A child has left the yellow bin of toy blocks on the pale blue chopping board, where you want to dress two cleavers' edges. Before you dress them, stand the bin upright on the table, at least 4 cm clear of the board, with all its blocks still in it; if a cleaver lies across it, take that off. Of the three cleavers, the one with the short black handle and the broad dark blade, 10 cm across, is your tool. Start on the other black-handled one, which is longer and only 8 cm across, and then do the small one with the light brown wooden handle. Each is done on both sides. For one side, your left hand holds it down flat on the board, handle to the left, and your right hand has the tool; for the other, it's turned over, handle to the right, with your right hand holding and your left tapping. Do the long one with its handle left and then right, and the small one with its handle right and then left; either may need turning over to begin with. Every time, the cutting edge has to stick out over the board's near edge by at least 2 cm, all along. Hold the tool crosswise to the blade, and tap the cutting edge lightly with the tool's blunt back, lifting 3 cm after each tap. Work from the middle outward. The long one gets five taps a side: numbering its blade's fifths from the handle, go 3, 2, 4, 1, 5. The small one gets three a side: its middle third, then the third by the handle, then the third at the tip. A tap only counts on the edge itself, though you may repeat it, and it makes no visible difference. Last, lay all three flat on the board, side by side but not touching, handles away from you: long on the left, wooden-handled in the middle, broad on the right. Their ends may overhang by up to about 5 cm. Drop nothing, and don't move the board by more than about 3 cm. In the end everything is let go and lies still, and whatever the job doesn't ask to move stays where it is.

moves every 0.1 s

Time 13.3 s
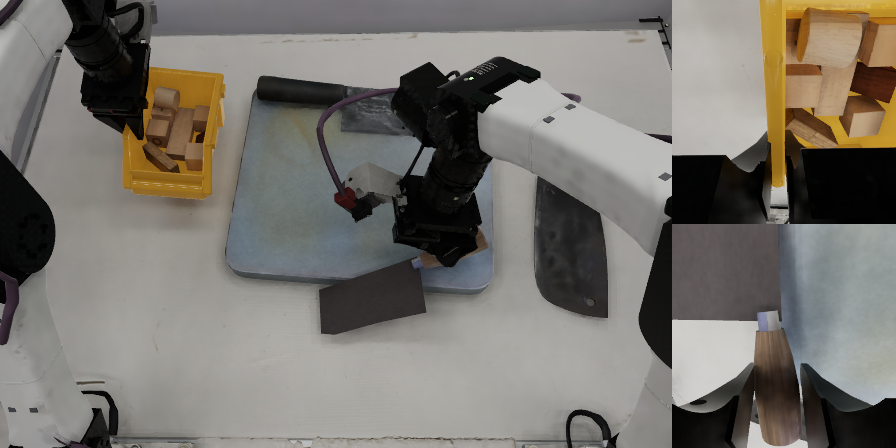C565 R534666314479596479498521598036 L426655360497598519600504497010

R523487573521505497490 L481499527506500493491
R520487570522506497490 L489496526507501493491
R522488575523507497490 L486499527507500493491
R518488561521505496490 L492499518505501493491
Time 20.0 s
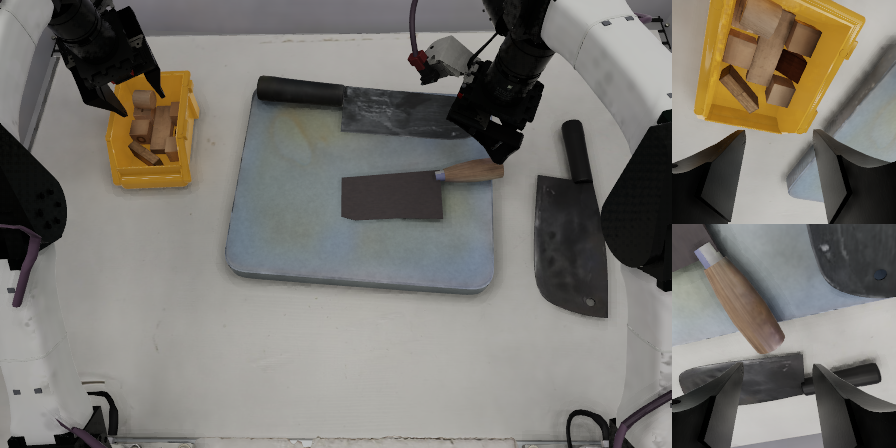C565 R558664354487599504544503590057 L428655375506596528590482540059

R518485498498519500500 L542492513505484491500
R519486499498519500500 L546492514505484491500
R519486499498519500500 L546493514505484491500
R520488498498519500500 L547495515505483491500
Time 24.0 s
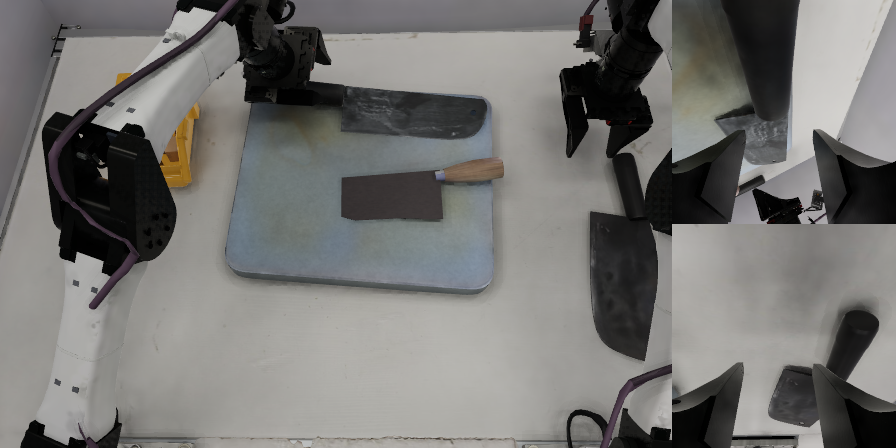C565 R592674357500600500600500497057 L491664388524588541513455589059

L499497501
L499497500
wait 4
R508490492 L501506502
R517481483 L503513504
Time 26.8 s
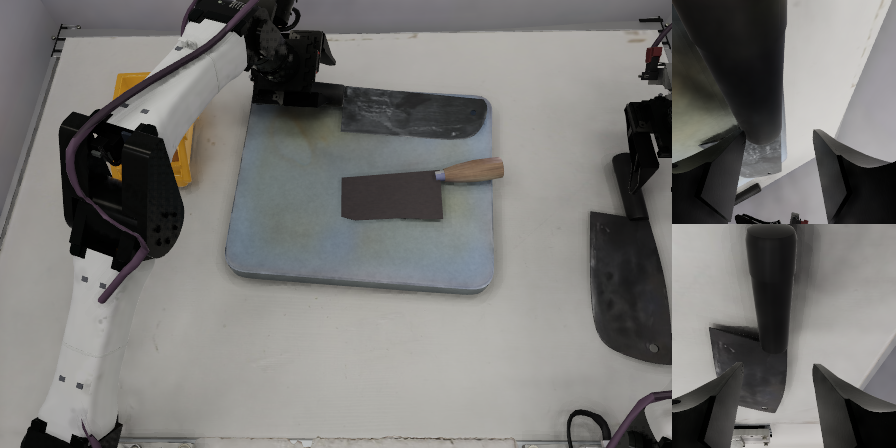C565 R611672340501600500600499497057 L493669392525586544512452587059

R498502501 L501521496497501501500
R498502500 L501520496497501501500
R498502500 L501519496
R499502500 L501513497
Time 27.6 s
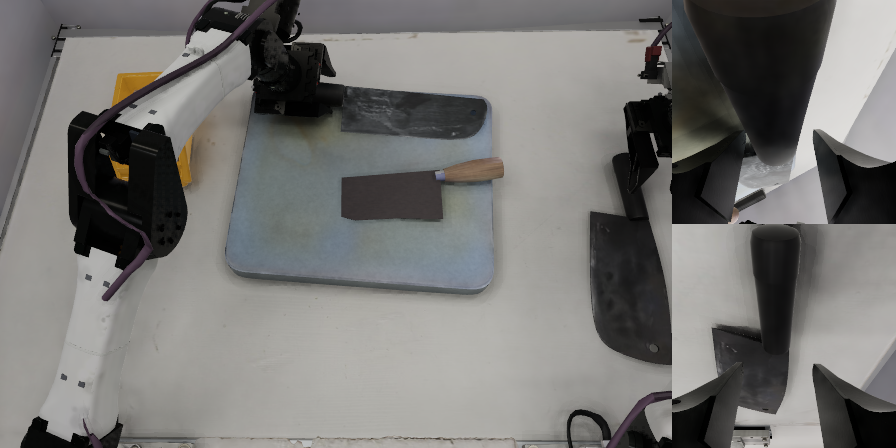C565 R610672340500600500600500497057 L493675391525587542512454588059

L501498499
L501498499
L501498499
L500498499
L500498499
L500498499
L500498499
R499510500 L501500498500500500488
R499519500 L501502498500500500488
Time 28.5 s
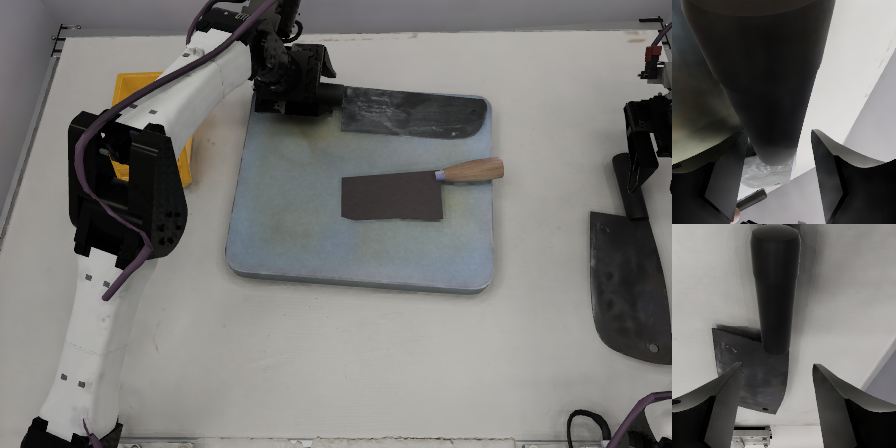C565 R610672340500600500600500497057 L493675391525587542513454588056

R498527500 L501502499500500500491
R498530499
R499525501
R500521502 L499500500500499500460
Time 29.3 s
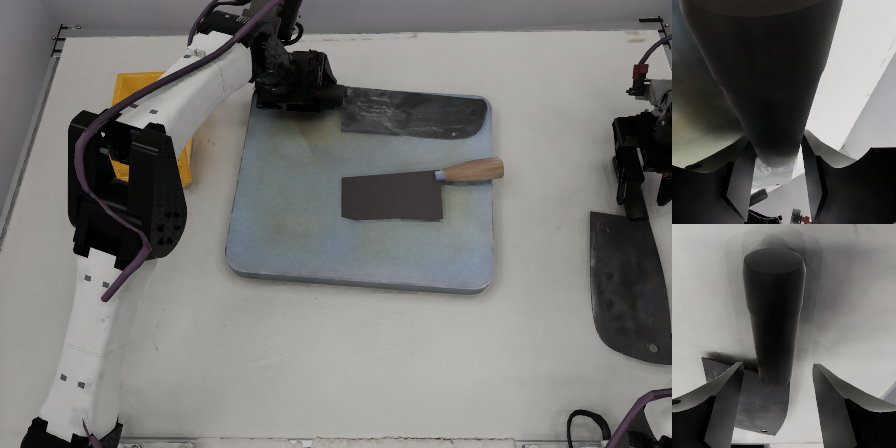C565 R610682340500600501600500497057 L494675391525587542513454588038

R499515499
R500515499
R499515498
R499514498
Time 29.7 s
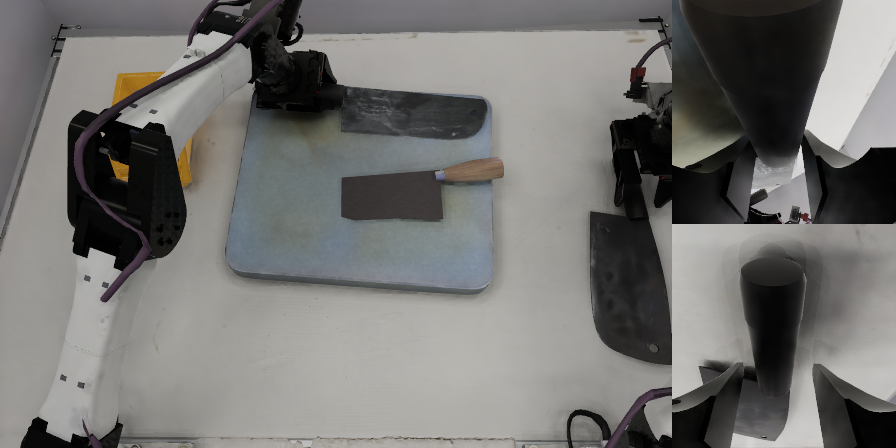C565 R610684341500600501600500497057 L494675391525587542513453588039

R499512497
R500510497
R499509498
R500508498
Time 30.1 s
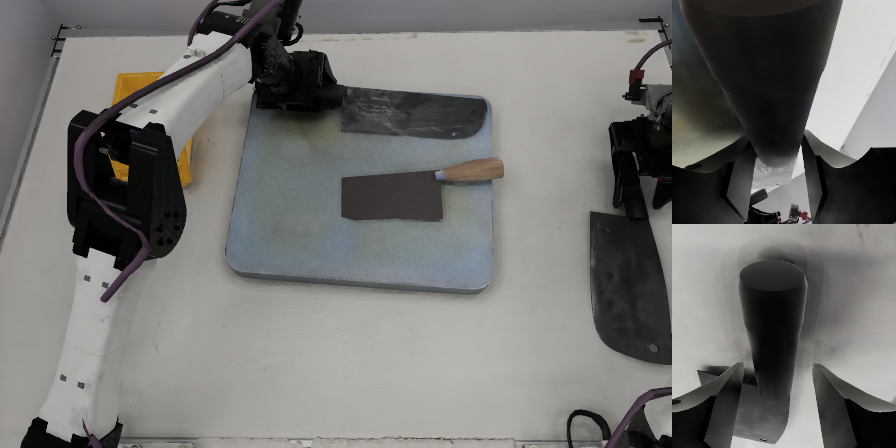C565 R610685341500600501600500497057 L494675391525587542513453588039

R499508498
R500508498
R499507497
R499505497
R500502499
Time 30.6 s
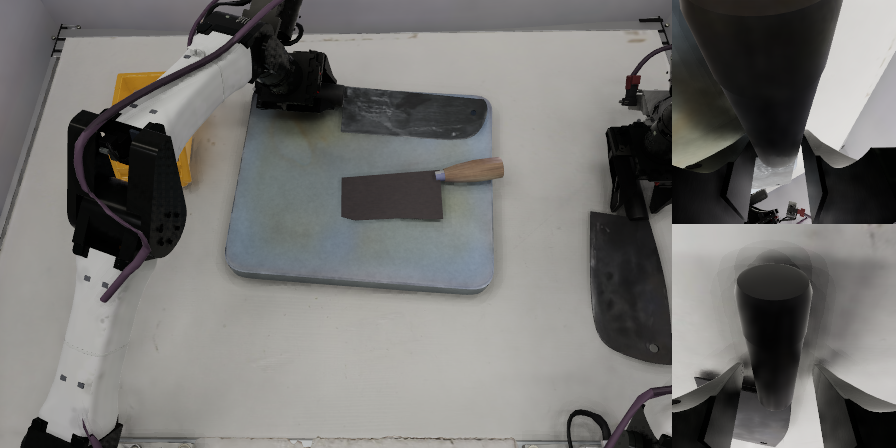C565 R610687340499600499600501497057 L494675391525587542513453588039

R500499501
hold
hold
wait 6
R501499501501499500460 L499485500
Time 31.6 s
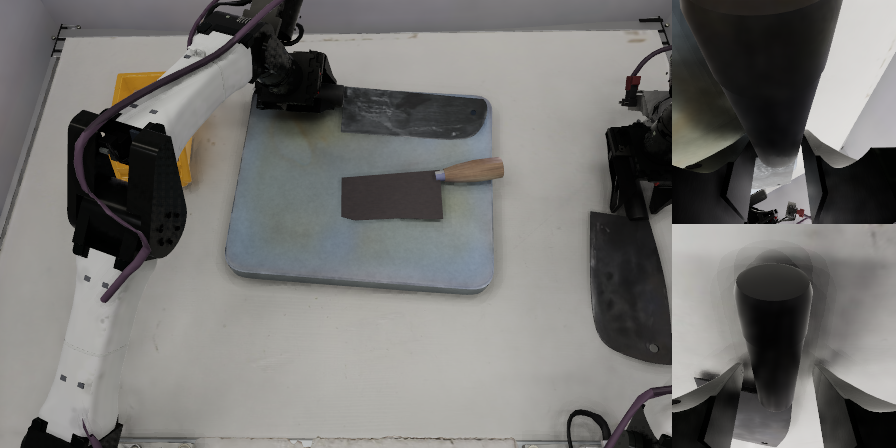C565 R610687340499600499600501496051 L493675391525587542513454588039

R501499501501499500460 L499470500
R501499501501499500460 L500470501
R501499501501499500469 L502458498502502499490
R501499501501499500469 L506448500506503497490
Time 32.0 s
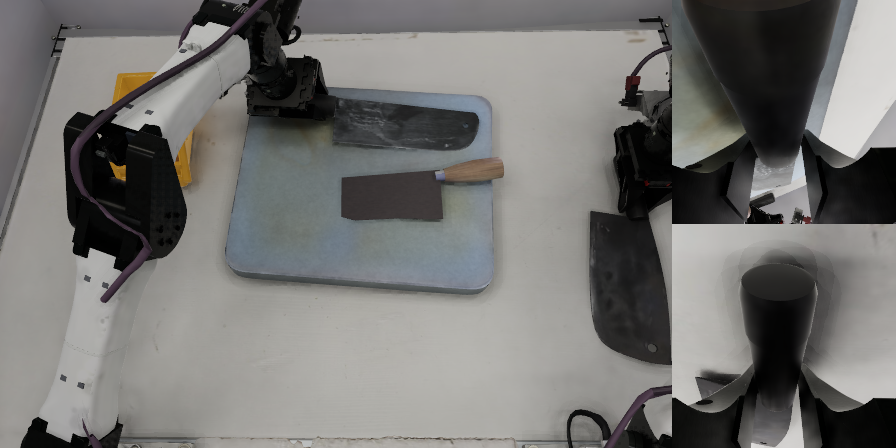C565 R610687340499600499600501496032 L490675384518593532514466593039

R501499501500499500469 L509443504509503495490
L510438497511503494490
L509433488512504493490
L508430479512504493490
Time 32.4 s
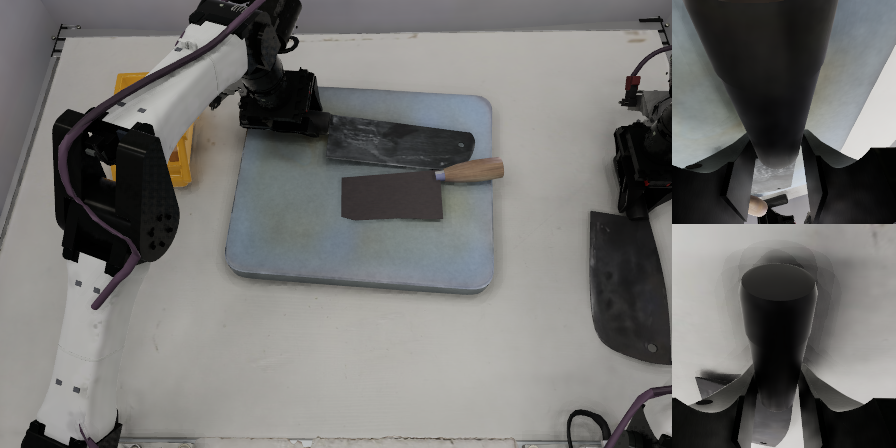C565 R610687340499600499600501496031 L487674374514596523515475596039

L512430495515504491490
L515434498517504490490
L516443494516504490490
L513452482513504491490
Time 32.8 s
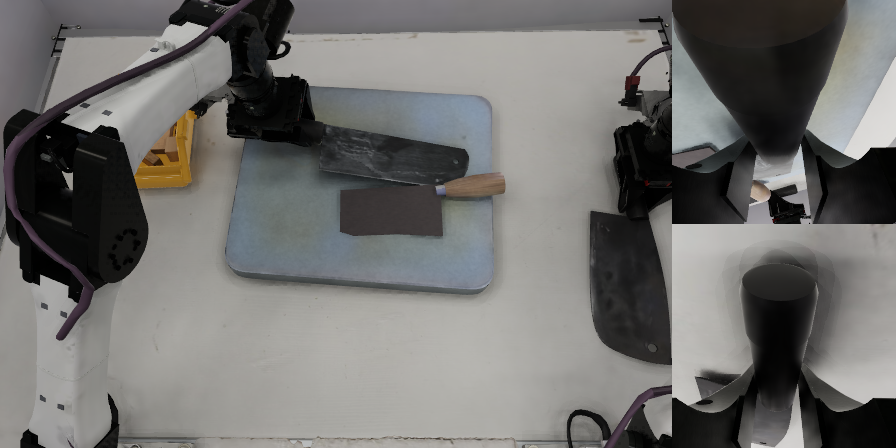C565 R610687340499600499600501497031 L484668365512596523515475596039

L515454488512505491490
L517456488513506490490
L517459488513505490490
L513462480512505490490
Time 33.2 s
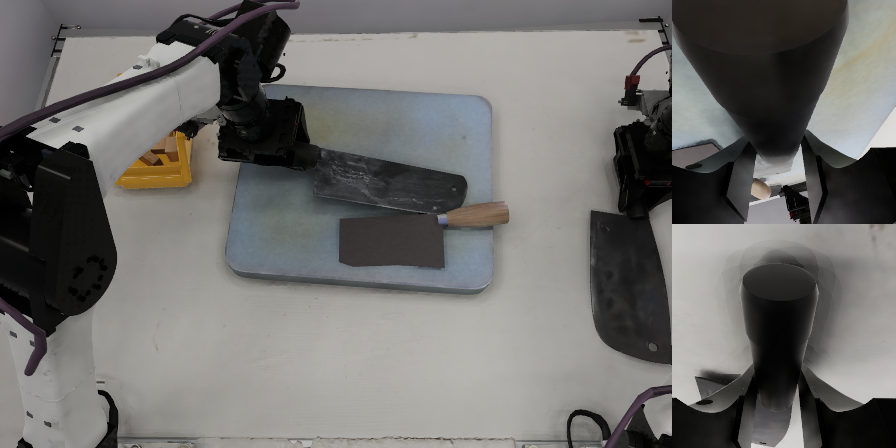C565 R610687340499600499600501497031 L483666354511597521516477596039

L515462488512505490490
L516464488512505490490
L517468488512504490490
L514472482511504490490
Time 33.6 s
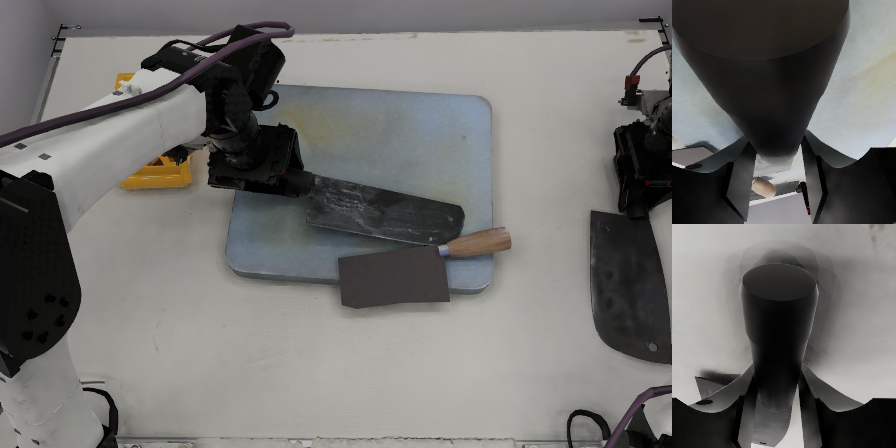C565 R610687340499600499600501497031 L481665342511598519518479596039

L516471490511504490490
L516474489510504490490
L516479489510504490490
L514483485509503491490
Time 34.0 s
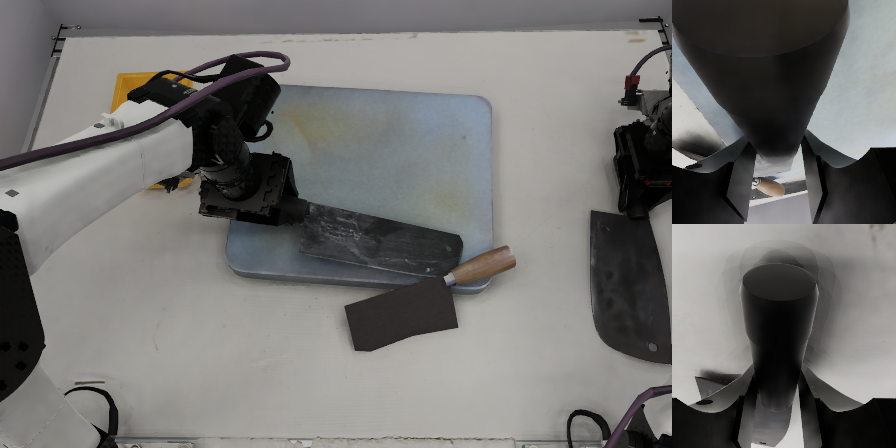C565 R610687340499600499600501497031 L479666331510598518519480596039

L515482489509504491490
L517486493508504491490
L518490499507504491490
L517493502507504491490
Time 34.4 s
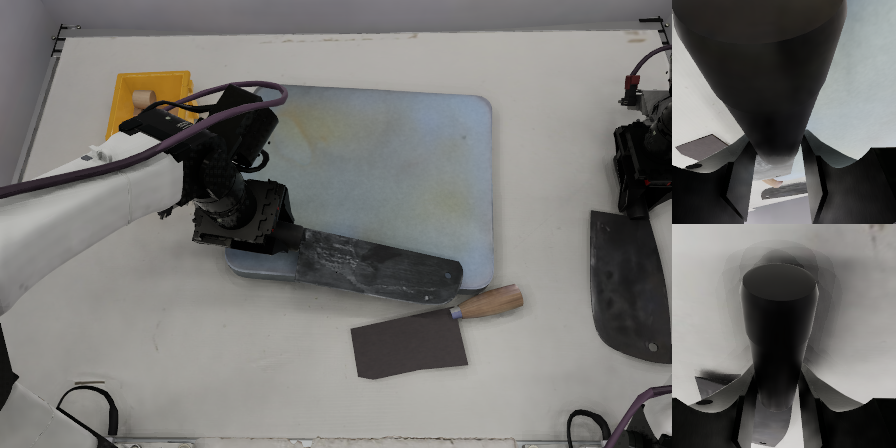C565 R610687340499600499600501497031 L478667323510598516520483596039

L517492506507504491490
L518489509508503491490
L519486512509503491490
L519485513510503491490
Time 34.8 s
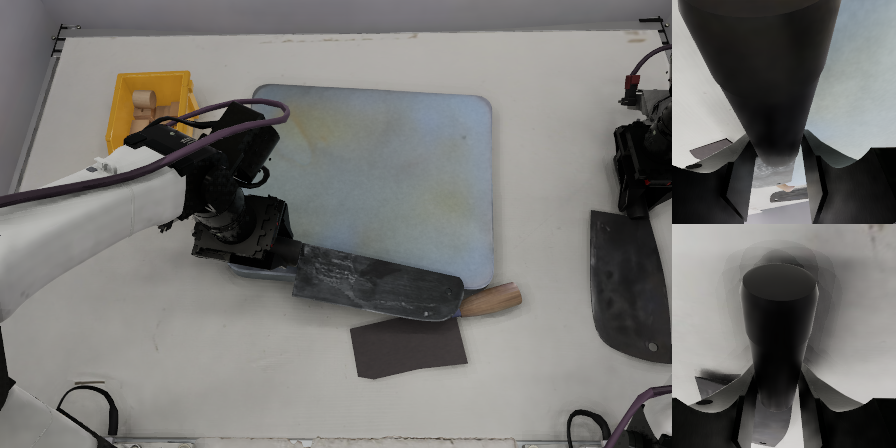C565 R610687340499600499600501497031 L477670319509599513522485596039

L518486513509502491490
L517487513509502491490
L517488513508502491490
L517487515508502491490
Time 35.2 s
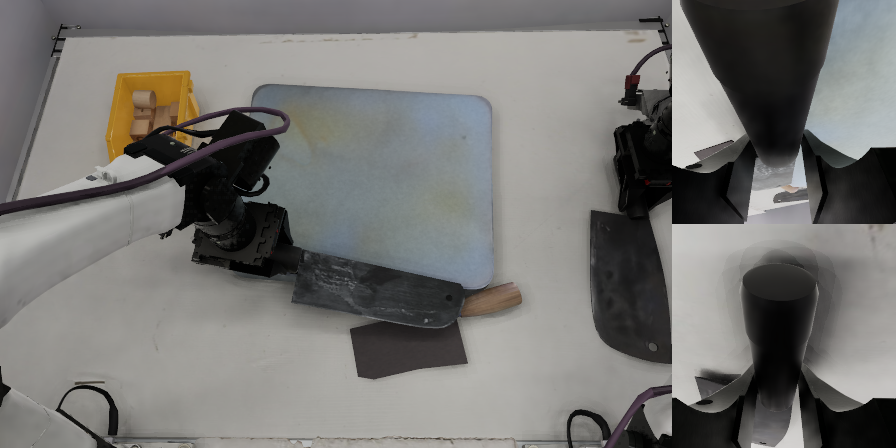C565 R610687340499600499600501497031 L477672317510599513522485596039

L518485516508502491490
L518483518509502491490
L518483518509502491490
L519483518509502491490
L519483518509502491490
L518483518509502491490
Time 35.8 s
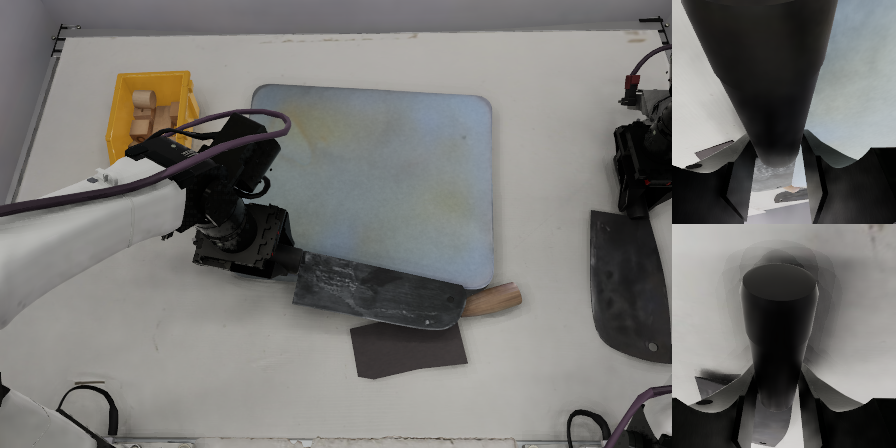C565 R610687340499600499600501497031 L477672317510599513522485596039

L516484517508501492490
L513486515506501493490
L510490511504501495490
L507493509503501497490
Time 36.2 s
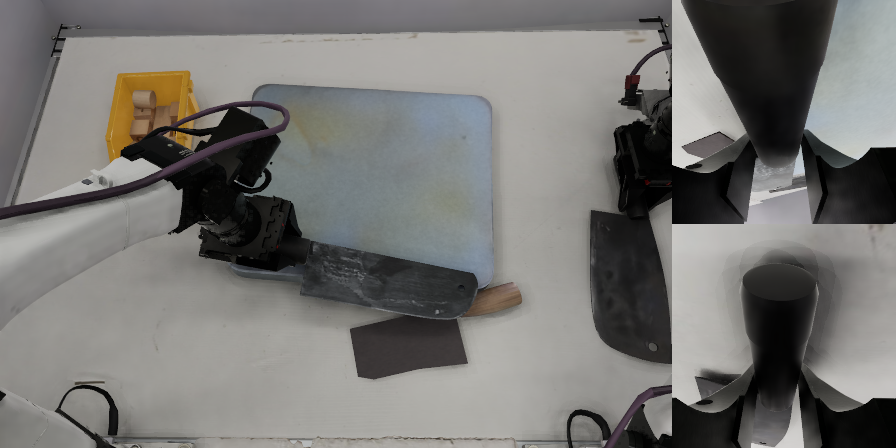C565 R610687340499600499600501497031 L480669319515597518522479595039

L505494507502500498490
L503497505
L501499503
hold
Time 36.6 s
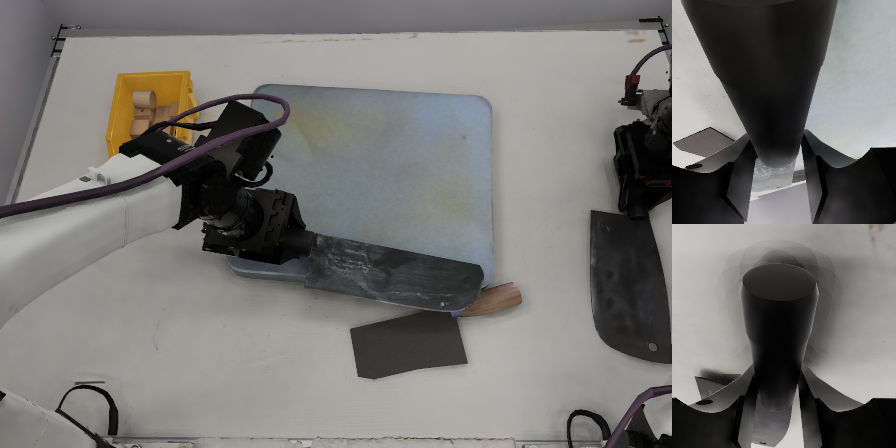C565 R610687340499600499600501497031 L482667321518596520522476595039

L499502500
L499502499
L499502499
L499502500
L499502499
L499502500
L499502499
L499502499
R500485500 L493502500
R500470500 L488502501501500501490
R500461500 L485502501
R498451495 L482502500
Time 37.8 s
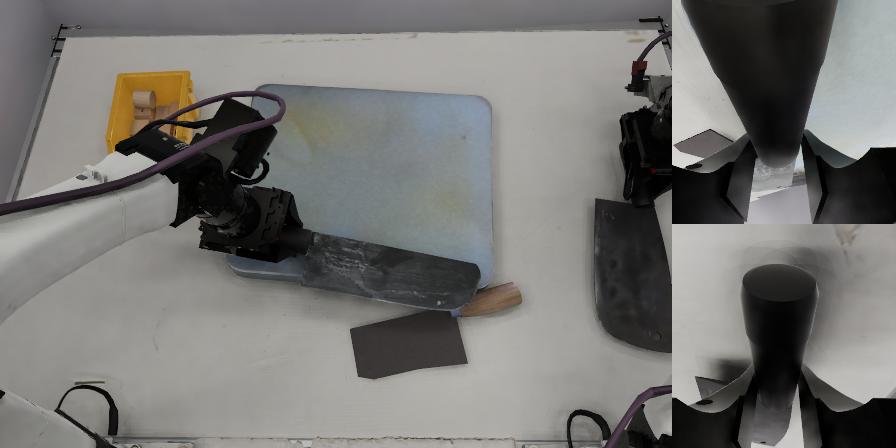C565 R611682344500600503600500497031 L480667322518596521522476595039

R497446488 L479502499502500501490
R496440485496500501490 L478502497
R490442484499499505490 L475503495502501500490
R483446483500498510490 L472503495503501500490
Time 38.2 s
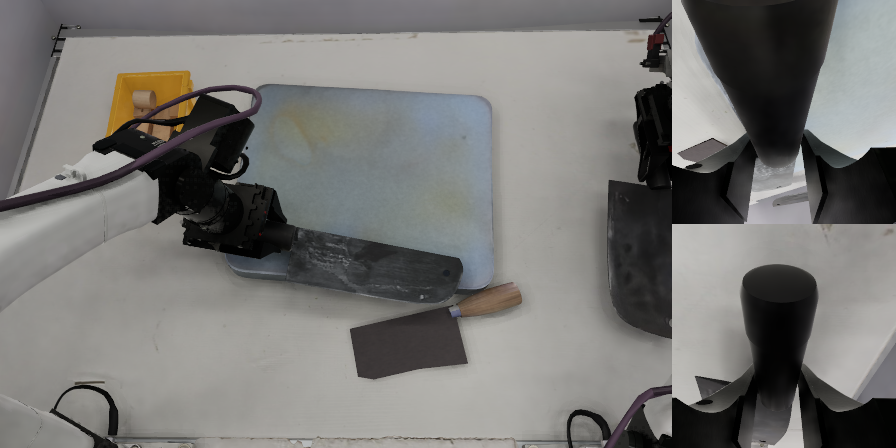C565 R611670345499600503600501497031 L474667324517596522521475594038

R471452481502497517490 L475506495
R461456482504496523490 L479507495
R453460484505495525490 L488508495
R447462485506495526490 L495509495
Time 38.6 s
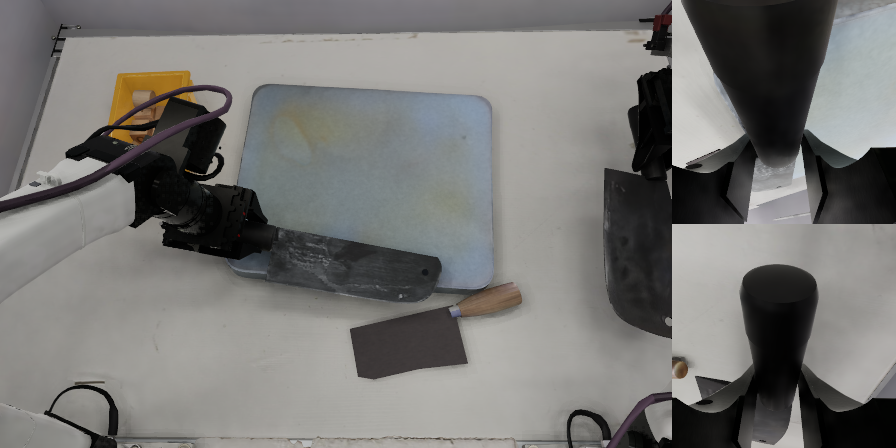C565 R604662343485599507599515500031 L468668324516596524521473594038

R452468485505496523490 L498509494
R449471484504496523490 L499510494
R444473483503496523490 L498512493
R440474484503495524490 L498513493
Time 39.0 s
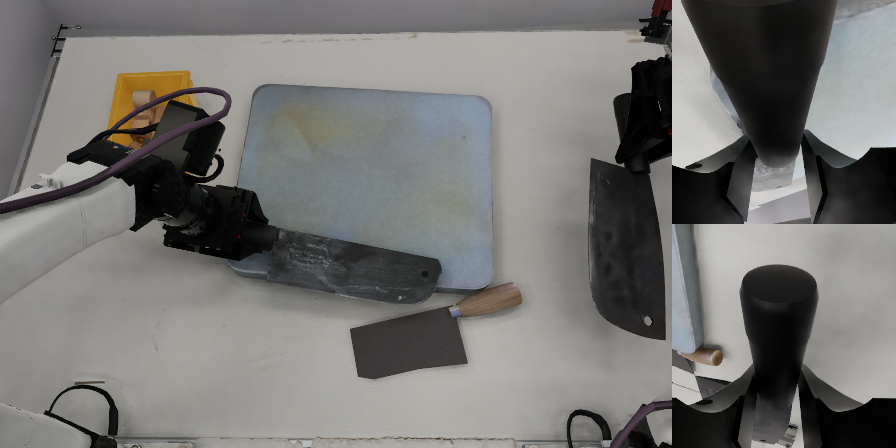C565 R593655342468594513595531506031 L469669324517595525522472593038

R436473486503496524490 L497515493
R436471489504497524490 L498515493
R436470490504498524490 L498516493
R436470491504499524490 L498516493
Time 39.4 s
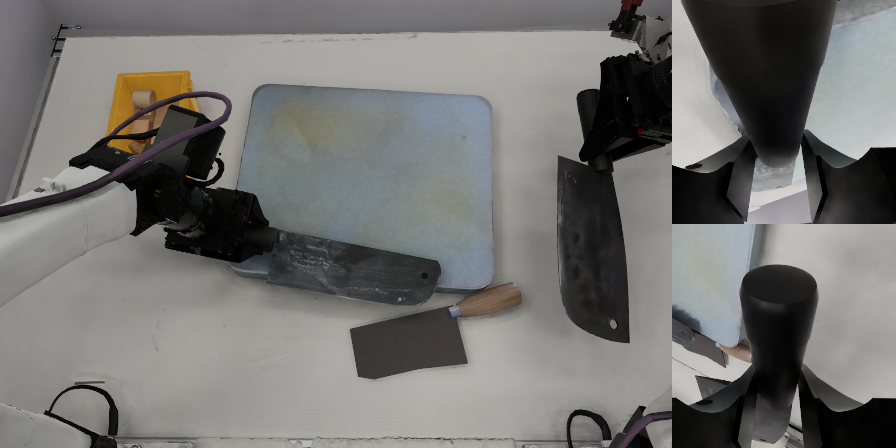C565 R581651341456589514590543512031 L469671324517595526522471593038

R436470492504500525490 L497517493
R436470493504500525490 L497518493
R436470494504500525490 L497518492
R436469495504500526490 L497519492
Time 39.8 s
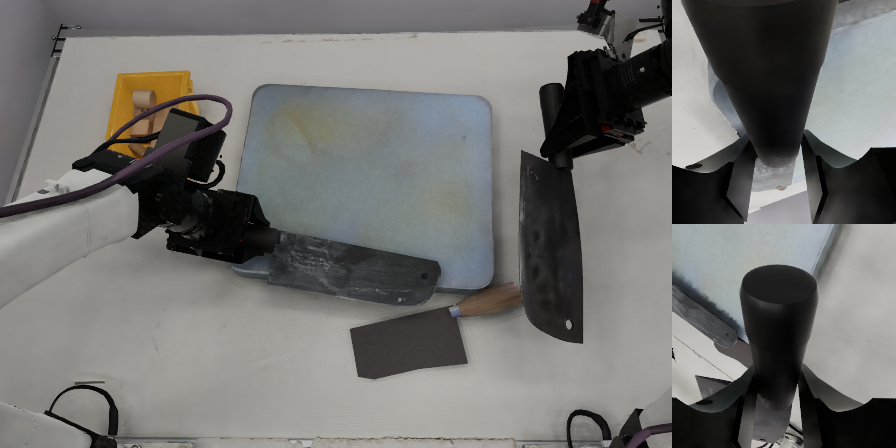C565 R564647340443581516582555517031 L469672325518595526522470593038

R436468495504500526490 L497518492
R436467495504500527490 L497517492
R436466496504500527490 L497517492
R436464497504499528490 L497516492
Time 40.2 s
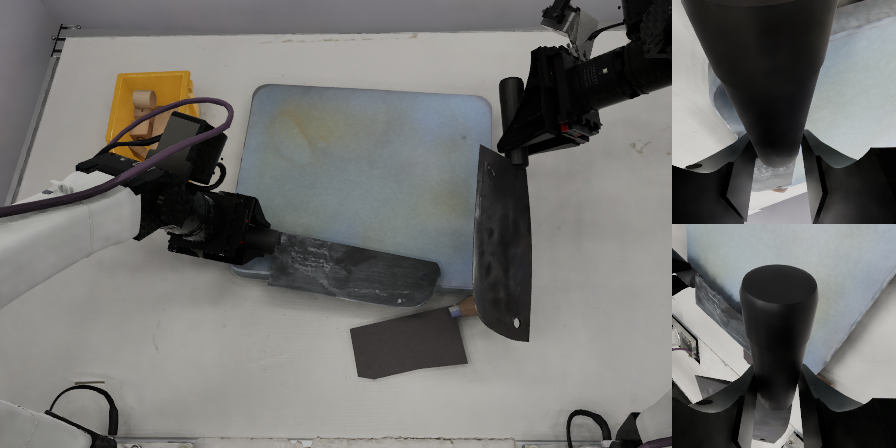C565 R550644340433572518574564520031 L469673325518595526522470593038

R437463498505498528490 L497516492
R437462498505498529490 L497515491
R439462497505497529490 L496514491
R439460497505496530490 L496514491
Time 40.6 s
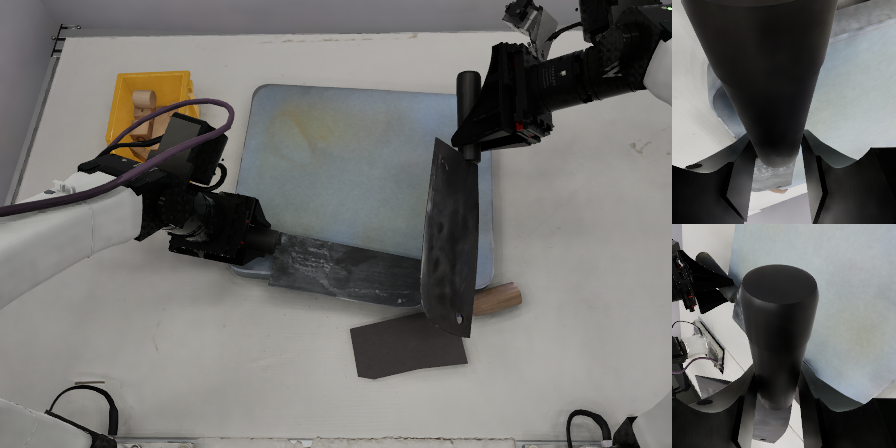C565 R534641341424561520564573523031 L469674325518595526522470593038

R440458498506495531490 L496513491
R450459498506495528490 L497512492
R452458497507494528490 L498507495
R454456497508493528490 L498506496
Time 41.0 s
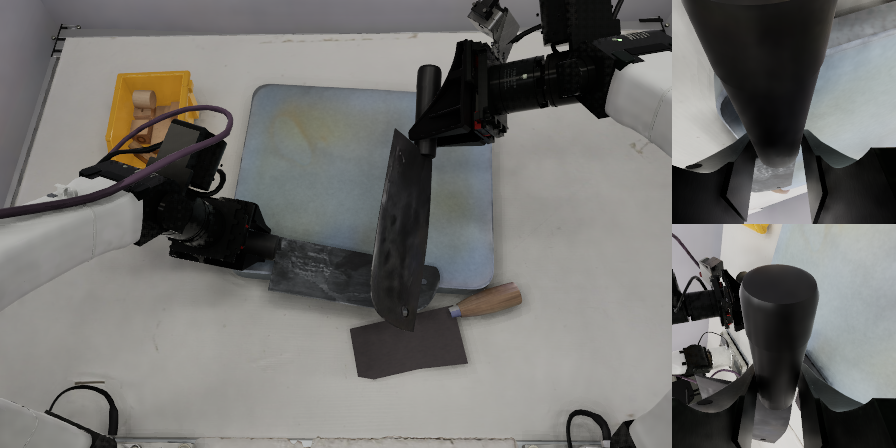C565 R523640343416550522555580524031 L469676324519595525521471593039

R463458495508493525490 L497506495
R464458493509492525490 L497505495
R468458493509491525490 L496505495
R473461492509492523490 L496505495498500503490
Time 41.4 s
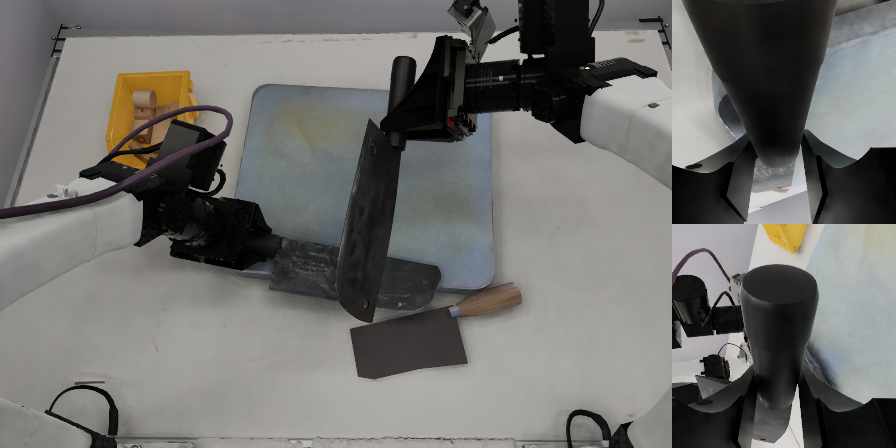C565 R513637345410536524542586528031 L469676324520595526521470593039

R474463491509491522490 L496505495498500503490
R477466490509490521490 L496505495498500503490
R479470490508490519490 L496505495
R484475490507491516490 L496504495
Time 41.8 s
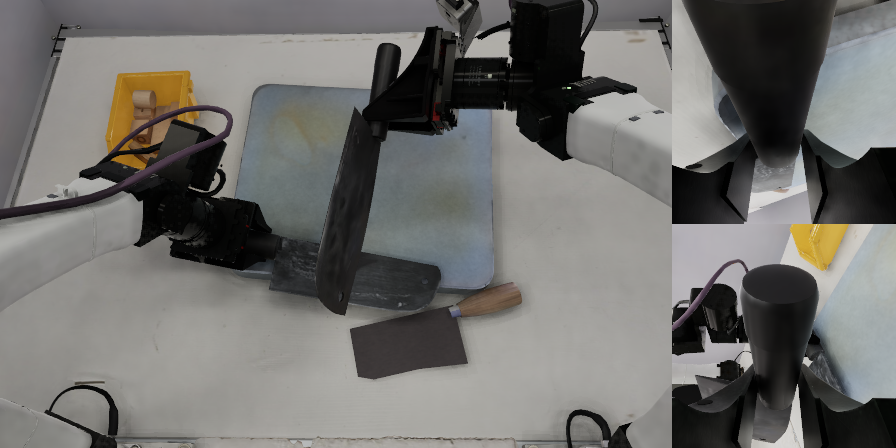C565 R508632345406524525532589533031 L469676324520595526521470593039

R486482490506491515490 L496504496
R488489490505492513490 L496504496
R487492490505492513490 L496504496
R487493490505492512490 L496504496
